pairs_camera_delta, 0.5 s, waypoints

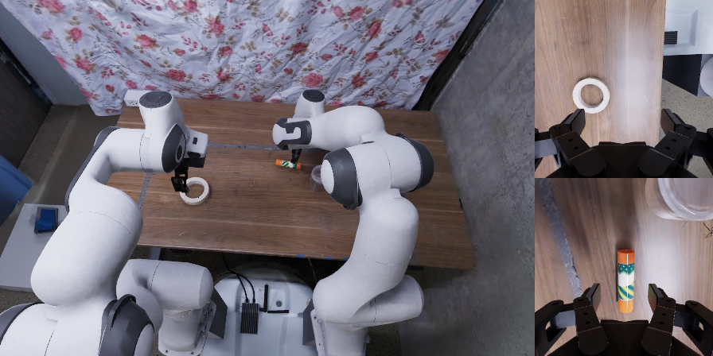R 109 -95 1254, -10 49 87, -20 84 -50, 54. L -241 -2 963, 0 52 85, -8 85 -52, 85. Camera 1124, 1 -50 -86

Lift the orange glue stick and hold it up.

R: position x=-3 y=+35 z=+54 rotation rx=+0.2 ry=+0.0 rz=+0.1 grip=-4
